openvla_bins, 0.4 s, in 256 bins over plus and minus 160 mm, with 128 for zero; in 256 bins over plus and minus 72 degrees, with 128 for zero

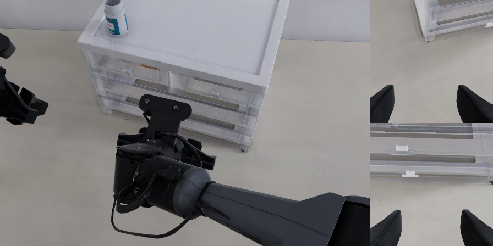R -19 38 661, 19 -11 98, 96 24 -15, 56. L -266 -41 606, 29 7 96, 85 45 -29, 59. Camera 706, 0 -53 -85

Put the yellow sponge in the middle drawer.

128 128 128 128 128 128 146 128 128 128 128 128 128 156
